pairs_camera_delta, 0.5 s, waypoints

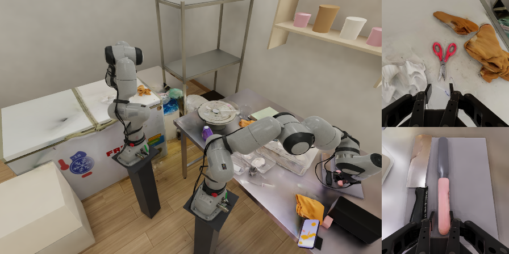R 889 325 1210, 13 50 86, 92 27 -30, 35. L -608 -321 1819, -8 50 86, 97 -17 18, 42. Camera 1066, 0 -75 -66

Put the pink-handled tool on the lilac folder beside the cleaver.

R: position x=-10 y=-54 z=-60 rotation rx=-0.3 ry=-0.2 rz=+0.3 grip=-1 | L: position x=+0 y=+1 z=+0 rotation rx=+0.0 ry=+0.0 rz=+0.1 grip=+1
